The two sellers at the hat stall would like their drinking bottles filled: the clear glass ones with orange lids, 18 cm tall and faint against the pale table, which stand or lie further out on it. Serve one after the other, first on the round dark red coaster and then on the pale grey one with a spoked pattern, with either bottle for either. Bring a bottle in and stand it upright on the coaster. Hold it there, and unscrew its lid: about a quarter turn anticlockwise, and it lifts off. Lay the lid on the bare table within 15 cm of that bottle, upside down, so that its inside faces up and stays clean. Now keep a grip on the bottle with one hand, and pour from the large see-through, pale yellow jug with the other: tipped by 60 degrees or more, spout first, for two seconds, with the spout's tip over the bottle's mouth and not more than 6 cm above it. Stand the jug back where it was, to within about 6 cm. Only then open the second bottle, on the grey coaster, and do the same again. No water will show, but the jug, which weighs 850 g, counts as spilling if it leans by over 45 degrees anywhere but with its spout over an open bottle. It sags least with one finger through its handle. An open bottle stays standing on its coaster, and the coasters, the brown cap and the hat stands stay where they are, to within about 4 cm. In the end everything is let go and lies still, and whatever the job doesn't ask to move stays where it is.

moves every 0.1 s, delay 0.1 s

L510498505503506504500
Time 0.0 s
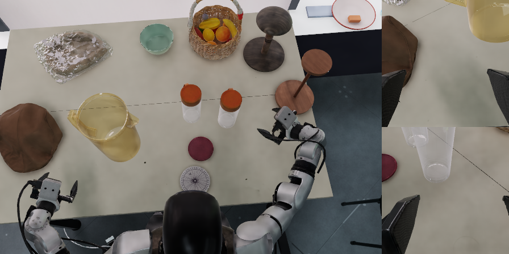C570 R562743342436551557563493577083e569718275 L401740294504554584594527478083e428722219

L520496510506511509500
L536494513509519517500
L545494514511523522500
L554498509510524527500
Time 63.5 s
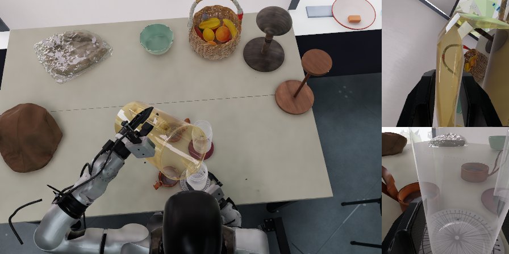C570 R502757298436501577577500564064e538743219 L479680322561500579541585467021e421689251

L503496498506495511490
L500499501504495508490
L495502505502494505490
L494502507501495503490
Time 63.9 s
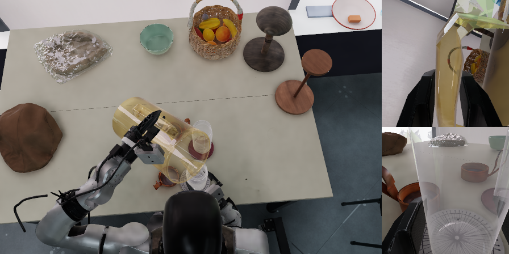C570 R502757298436501577577500564064e538743219 L483677319562502579531591474021e421689253

L492502508501495502490
L492502508501496501490
L492501507501496501490
L493500507501496501490
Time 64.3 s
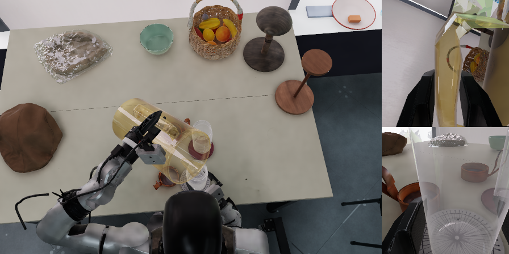C570 R502757298436501577577500564064e538743219 L483678319561503579530592474021e421690254

L494498506501496500490
L495499504
L497501502
hold
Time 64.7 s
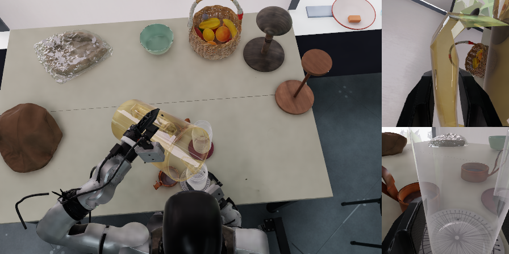C570 R502757298436501577577500564064e538743219 L482678320558503581530592475021e421690254

hold
hold
hold
hold
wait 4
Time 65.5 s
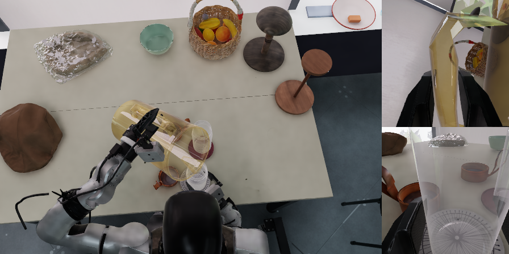C570 R502757298436501577577500564064e538743219 L482678320558503581530592475021e421690254

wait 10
L495505504498500496490
L489509508495500493490
L483517513490501487490
L480518515489502482490
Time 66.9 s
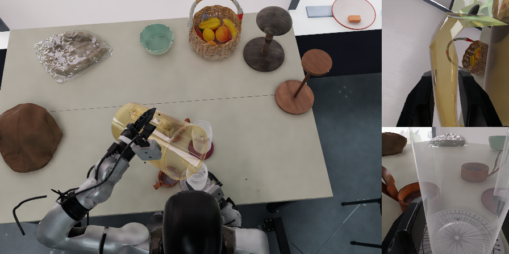C570 R502757298436501577577500564064e538743219 L478681322557504582535589471021e421689252

L481519514488503478490
L482519512488503477490
L485519510488502476490
L487524510487502476490
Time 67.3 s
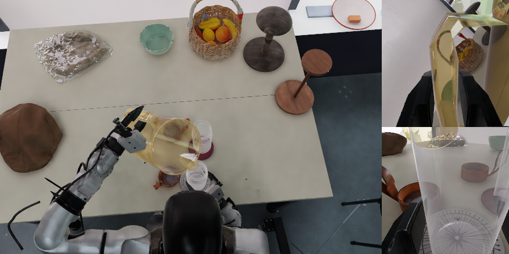C570 R502757298436501577577500564064e538743219 L470691328556504583554573459021e420690249

L475522509488500479490
L463517508491497482490
L452512508492494484490
L451505509494493482490
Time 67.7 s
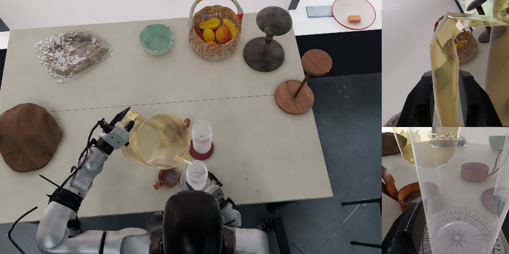C570 R502757298436501577577500564064e538743219 L458702332551506586571553454021e420693249

L452501509495492480490e497513497
L450504510495490479490e496520498
L450507510494490478490
L450505510495490478490
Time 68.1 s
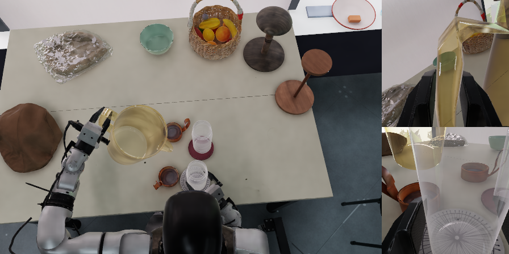C570 R502757298436501577577500564064e538743219 L438707336538505592586533462021e419698248

L451509509496490478490
L452515509496489479490
L456525507497489481490
L461529505499490484490
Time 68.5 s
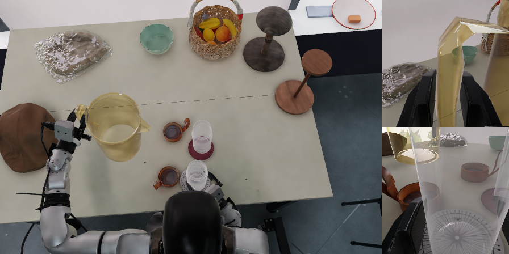C570 R502757298436501577577500564064e538743219 L418713340521503598597511478021e419705250

L477527502500495490490
L489522501502499495490
L503513500503503499490
L508506500504504499490
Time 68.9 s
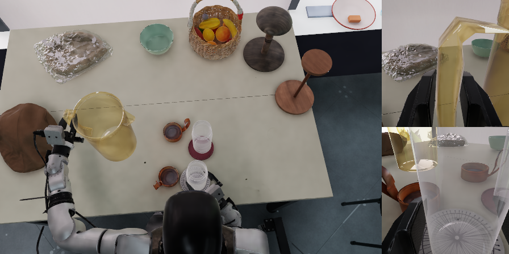C570 R502757298436501577577500564064e538743219 L407724341508504600600499492021e421713253

L510507499501505500490
L511510499500506499490
L511510499499506499490
L511509498498506499490
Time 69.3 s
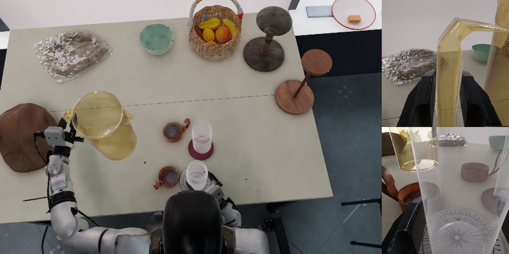C570 R502757298436501577577500564064e538743219 L406724341508499600600500492021e422715254

R500501500500500500520 L512509498497506499514
R500501500500500500520 L512510498497505499513
R500499500500500500516 L511510498497505499510
R500492502503500500500 L512511498497506499500
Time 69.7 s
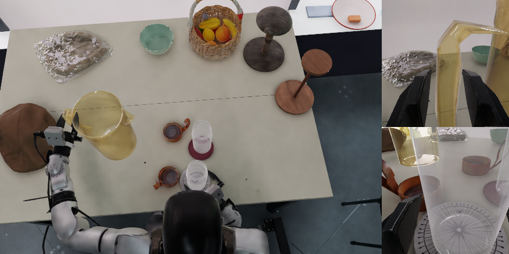C570 R502760298436504577577502564081e538743219 L407724342509498600600500491032e422716254

R500492502503500500500 L509509498497505499500
R500496502 L505507498498503499500
R500497501 L505506499498502499500
R503498497 L503503495
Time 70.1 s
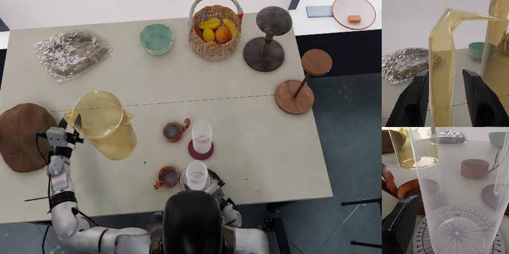C570 R502758298436503577577501564082e538743219 L408726341511500599599500489032e422716254

R506498493 L502502490
R511497487 L499500484
R515495483 L498496481
R518491480 L496493475
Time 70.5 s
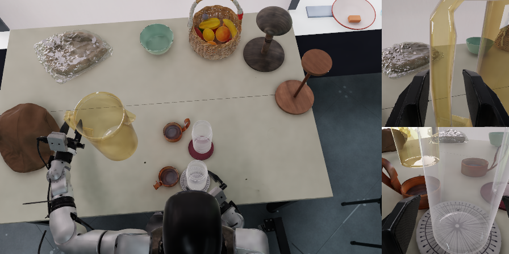C570 R505758295436503577577500564082e539741216 L408729337513503599599499487032e421715249

R520488478 L495491470503500500500
R518487481 L494488472504499500500e497492474
R516487484 L494485477505499500500e499494478
R510491492 L495485488505499500500
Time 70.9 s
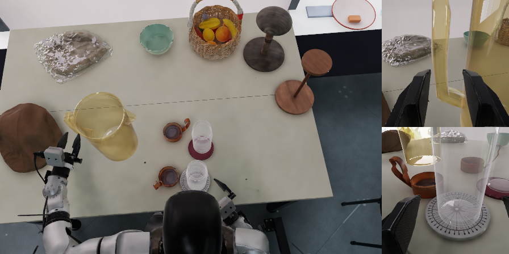C570 R511755287436503577577501564082e543737210 L407730325513505599599498487032e419711241

R505495497 L497488496504499501500
R502498500 L497490501504499501500
R502499500 L496494500
R502500499 L495496500
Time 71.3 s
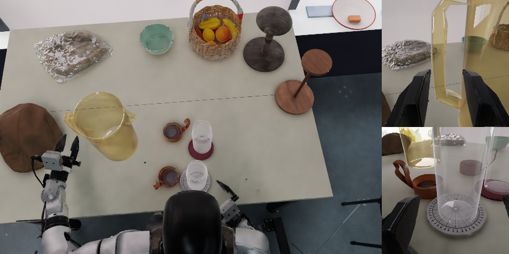C570 R512754286436502577577500564082e543735208 L408727324514501599599498486032e419711238

R502500499 L494498499
L495497500
L497498500
hold
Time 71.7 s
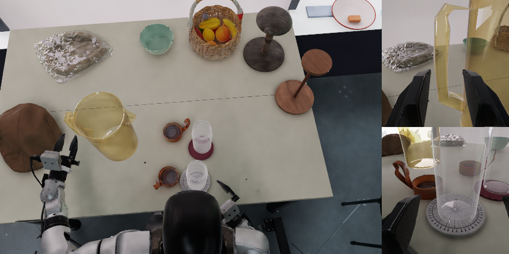C570 R513753286436502577577500564082e543735208 L407726324513500599599499487032e419711238

hold
hold
hold
hold
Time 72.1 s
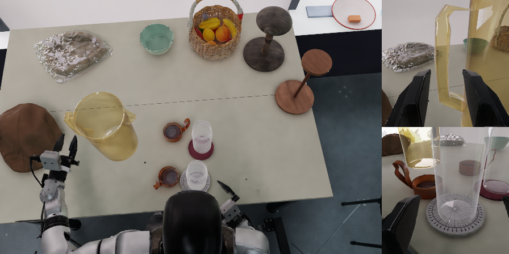C570 R513754286436502577577500564082e543735208 L407726324513500599599499487032e419711238

hold
hold
hold
hold
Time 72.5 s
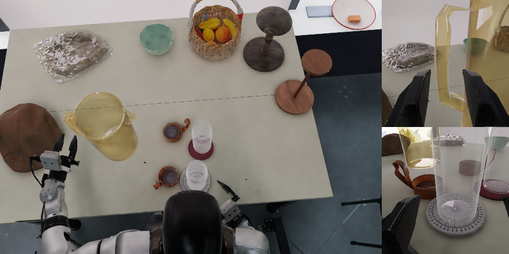C570 R513754286436502577577501564082e543735208 L407726324513500599599499487032e419711238

hold
hold
hold
hold
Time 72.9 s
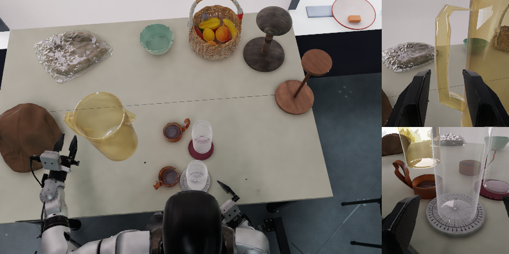C570 R513754286436502577577501564082e543735208 L407726324513500599599499487032e419711238

done
